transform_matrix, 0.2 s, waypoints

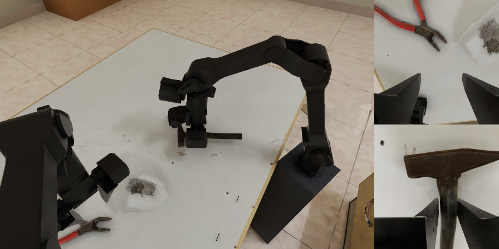R 286 -84 40, 0 -1 -100, 78 -63 0, 17. L 198 268 148, -3 0 -100, 17 -99 -1, 51. Camera -69 223 625, 53 -40 -75, -61 -79 0
right matrix: 0.631 0.776 0.001 0.286 0.776 -0.631 -0.006 -0.084 -0.004 0.004 -1.000 0.040; gripper: 0.017
left matrix: 0.985 0.171 -0.030 0.198 0.171 -0.985 0.002 0.268 -0.029 -0.007 -1.000 0.148; gripper: 0.051

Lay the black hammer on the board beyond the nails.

right matrix: 0.394 0.919 0.002 0.275 0.919 -0.394 -0.013 -0.070 -0.012 0.007 -1.000 0.039; gripper: 0.000
left matrix: 0.985 0.172 -0.030 0.198 0.172 -0.985 0.002 0.268 -0.030 -0.007 -1.000 0.147; gripper: 0.052
